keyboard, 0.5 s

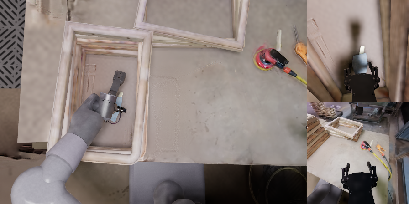R 638 860 29, -30 58 75, 93 0 37, 71. L -95 1142 111, 2 100 9, 97 0 -25, 71. Camera 1164, 7 99 12, 100 -7 0

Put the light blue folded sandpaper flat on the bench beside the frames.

L> f8
